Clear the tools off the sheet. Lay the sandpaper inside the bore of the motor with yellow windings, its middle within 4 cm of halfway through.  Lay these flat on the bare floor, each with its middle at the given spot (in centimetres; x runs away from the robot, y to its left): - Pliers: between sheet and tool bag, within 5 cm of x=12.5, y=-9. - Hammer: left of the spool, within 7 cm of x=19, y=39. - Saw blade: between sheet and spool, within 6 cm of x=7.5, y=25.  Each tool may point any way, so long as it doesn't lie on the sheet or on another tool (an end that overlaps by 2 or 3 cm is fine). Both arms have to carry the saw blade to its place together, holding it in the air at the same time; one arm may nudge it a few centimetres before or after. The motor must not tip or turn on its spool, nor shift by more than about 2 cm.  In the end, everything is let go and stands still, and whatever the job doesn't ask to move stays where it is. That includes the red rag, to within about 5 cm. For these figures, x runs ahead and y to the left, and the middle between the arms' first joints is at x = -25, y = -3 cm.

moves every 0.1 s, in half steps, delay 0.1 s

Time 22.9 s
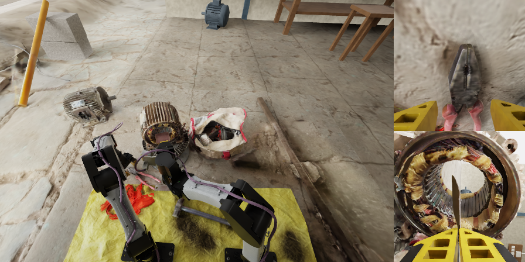C548 R465648367476512596497401512001 L416707363531595500548485586046

R478520556489494491500
R477526550487492491500
R479530547485494491500
R479532547485494491500
R479530547485494491500
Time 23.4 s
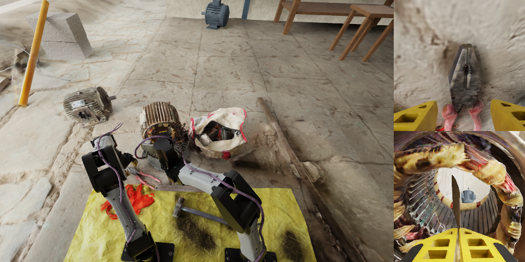C548 R461648381476516596495401516001 L416707363531595500548485586046

R481532545484494493500
R483532545484496493500
R490528527487496493500
R497520512490498495500
R502514500494498496514
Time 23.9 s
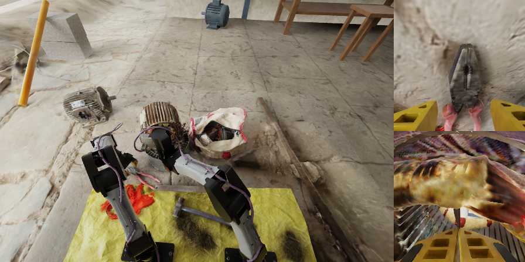C548 R458652389476523594492403521001 L416707362531595500548485586046

R498510498496498498514
R498508498496498498510
R500496500
R500496500
R500496500
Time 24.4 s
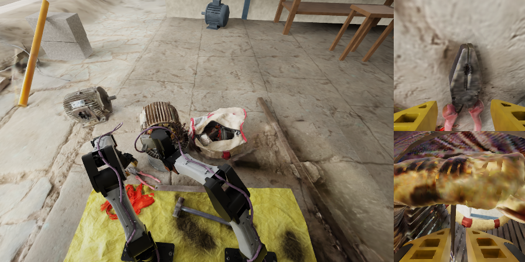C548 R458654388475525594491403523013 L416707362531595499548485586046

R500496500
R500496500
R505492486
R510490469
R515486453500500500510
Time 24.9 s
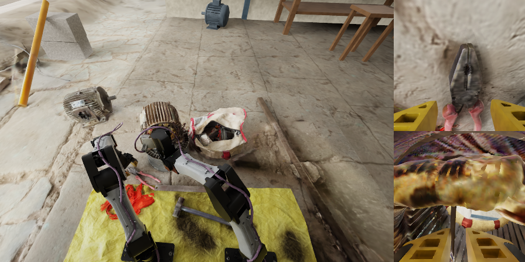C548 R458654388475526593490403524013 L416707362531595499548485586046

R520480439502500502510
R521470422504500504506
R522470408
R522474406
R534480412496504504522
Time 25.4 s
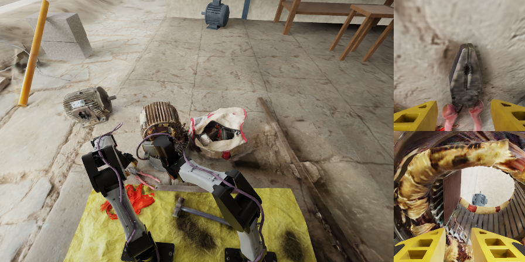C548 R463653375474528593488404526023 L416707362531595499548485586046

R549486419488506505522
R561496424480508503512
R573514427470508500500
R578532431462508499500
R570544441462506495500
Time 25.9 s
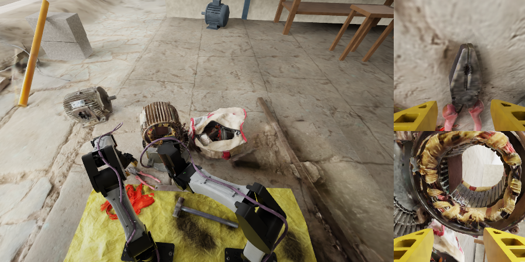C548 R473648363476535590494406535045 L416707362531595499548485586046

R572554441458504495500
R580560441453504493500
R577556445457502493500
R576552441456502495500
R578554435454502495500
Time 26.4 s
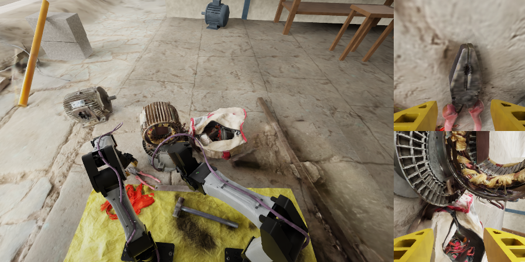C548 R485652355478554581496416554045 L416707362531595499548485586046

R572554437456502495500
R576558435456502495500
R578560433454500495500
R578562433456500495500
R580560433456500495500
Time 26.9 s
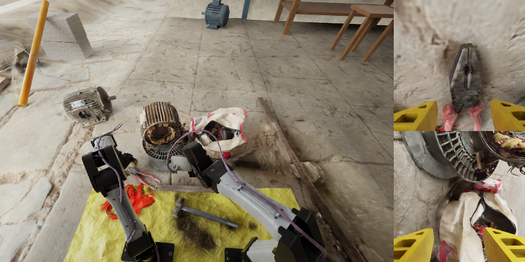C548 R500657348481571568500431572045 L416707362531595499548485586046

R578562431454500495500
R577564429454500497500
R577566429454500497500
R577566427454498497500
R577564427456496497500
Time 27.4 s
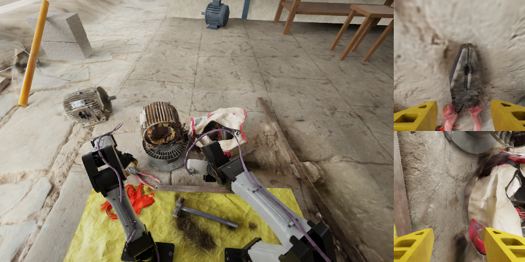C548 R516664342484584552506448585045 L416707362531595499548485586046

R554552436464494496500
R552554434466492498500
R554556436464492498500
R570562431460494499500
R552550440468494498500
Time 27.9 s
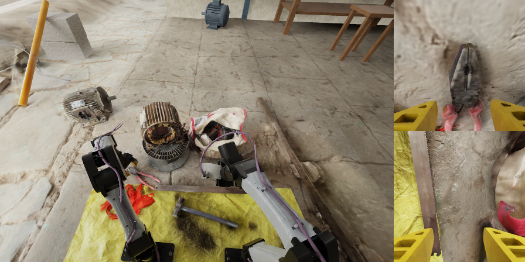C548 R528670337485591539509462592045 L416707362531595499548485586046

R548552437466492500500
R550554435464492502500
R563562430460494503500
R546554437464492500500
R538562439462488503500
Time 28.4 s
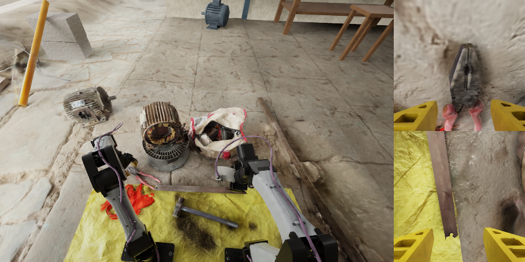C548 R543677332486596525515477596045 L416707362531595499548485586046

R540570443462488503500
R552580442458492505500
R536564445464490504500
R516566463470484506500
R501568478476482506500
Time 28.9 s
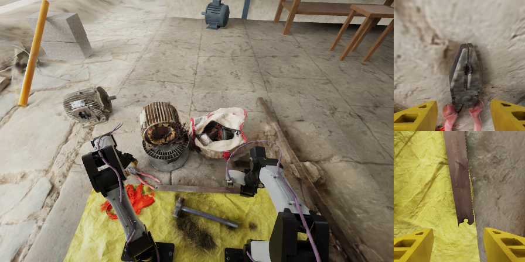C548 R553686329487598512515490598045 L416707362531595499548485586046

R497576486478482505500
R499570488480486505500
R497550484486488505500
R493540486488490505500
R489536485488490505500
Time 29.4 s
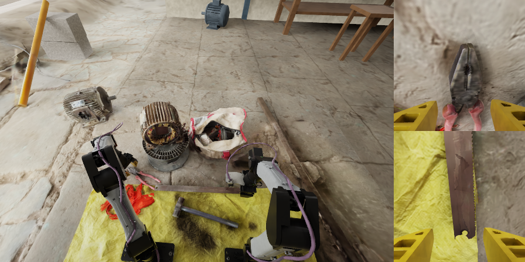C548 R554696333486599506510495599045 L416707362531595499548485586046

R489538483486490505500
R487534481488490505500
R487528483488490505500
R487526483490490505500
R487528481488490505500
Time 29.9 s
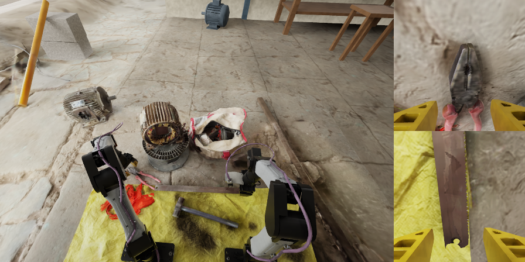C548 R555701335486599505508496600045 L416707362531595499548485586046

R485526481488490505500
R484520477488492505500
R486516475488492505500
R486512475488492505500
R486510473488492505500
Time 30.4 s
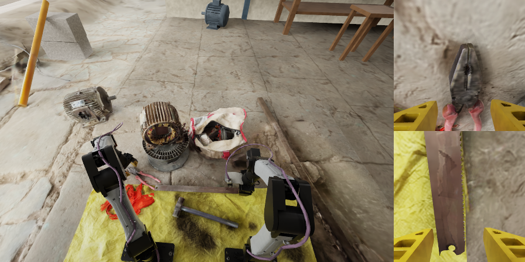C548 R555702336486599505507496600045 L416707362531595499548485586046

R486510471488492505500
R486510471488494505500
R486510473488494505500
R488510473488496503500
R490508477490496503500
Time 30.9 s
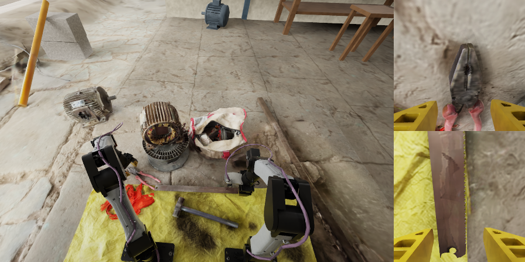C548 R554703335484599503505498600045 L416707362531595499548485586046

R495506480492498503500
R497504488
R500502494
hold
hold
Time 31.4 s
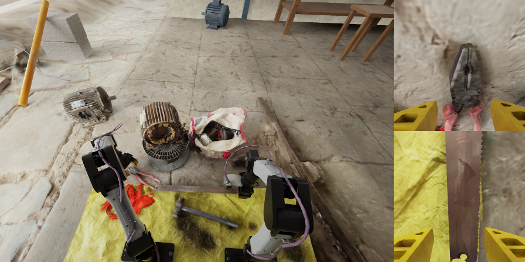C548 R553704333483599499504502600045 L416707362531595499548485586046

hold
R502504502 L500504502
R502512506 L500512502500502500500
R502520506 L500522504
R503526510 L500530504
R503522512 L502532504
R503518516506502498500 L502534504
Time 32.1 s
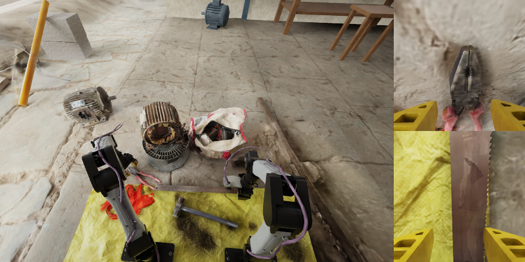C548 R553706332483598497504504600045 L416709362531595499548485586046

R503522516506502498500 L502530504
R503522516506502498500 L502528506
R503520514506500498500 L504526506
R503520512506500498494 L504524506502502500493
R503520514506500498494 L506524506500502500493
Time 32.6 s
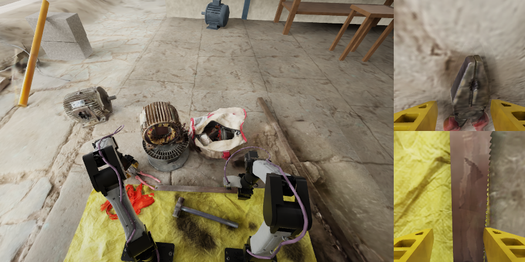C548 R553706332483598497504504600043 L416711362531595499548485586043

R503520512 L504522506
R503518510 L504518506
R503518510 L502516504
R503518510 L502516504
R503516510504502498493 L504520504500502500490
R505516510504502498493 L504522504500502500490
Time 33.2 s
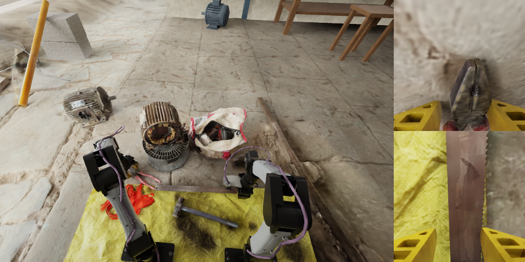C548 R553706333483598498504502600037 L416712362531595499549485586034

R505516508 L504522506500502500495
R504516504 L504520504
R504516504 L504520502
R504514504 L504522502
R502518504502502498490 L506528502500502498488
R502518504502502498490 L508528501500502498488
